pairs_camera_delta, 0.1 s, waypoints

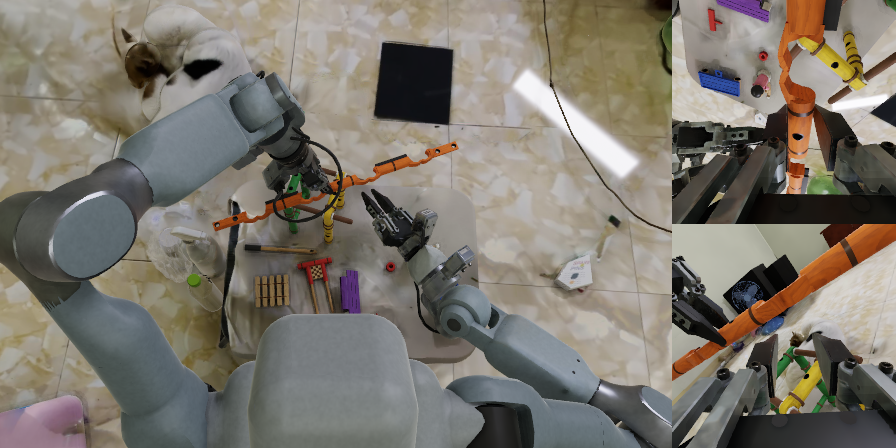R 69 -59 1105, -57 -75 33, 70 -24 67, 30. L -15 -72 1075, 38 35 85, -34 -80 49, 20. Camera 1285, 0 -35 -94

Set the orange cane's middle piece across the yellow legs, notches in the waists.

R: position x=-25 y=-1 z=-16 rotation rx=-17.5 ry=-25.1 rz=+7.0 grip=+1 | L: position x=+0 y=+1 z=+0 rotation rx=+0.0 ry=+0.2 rz=-0.1 grip=-12
